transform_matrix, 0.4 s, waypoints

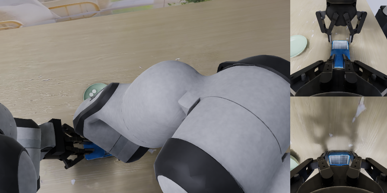R 331 7 17, 0 34 -94, -100 1 0, 59. L 335 94 40, 2 -71 -71, -100 -2 -1, 20. Camera 48 -25 983, 40 -8 -91, -21 -98 0
right matrix: -0.004 -1.000 0.005 0.331 -0.940 0.005 0.341 0.007 -0.341 -0.003 -0.940 0.017; gripper: 0.059
left matrix: 0.009 -1.000 0.023 0.335 -0.705 -0.023 -0.709 0.094 0.709 -0.009 -0.705 0.040; gripper: 0.020

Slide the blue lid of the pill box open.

right matrix: -0.003 -1.000 0.002 0.330 -0.940 0.004 0.342 0.007 -0.342 -0.001 -0.940 0.018; gripper: 0.019
left matrix: 0.004 -1.000 -0.006 0.331 -0.720 0.001 -0.694 0.104 0.694 0.007 -0.720 0.033
